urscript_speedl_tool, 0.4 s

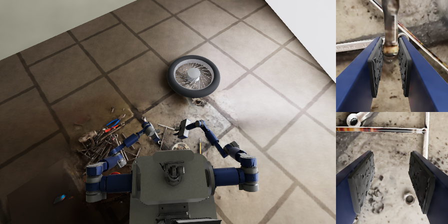R 66 1490 625, -52 84 13, 23 -1 97, 35. L -94 1479 585, 23 97 10, 46 -2 -89, 15. Camera 1600, 0 87 49, 100 0 0

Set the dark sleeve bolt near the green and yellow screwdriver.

speedl(in_tool([0.068, -0.025, -0.011, 0.08, 0.03, -0.15]), a=5) # right
rq_move(150) # right
speedl(in_tool([0.074, -0.011, -0.038, -0.16, 0.05, 0.67]), a=5) # left
rq_move(255) # left
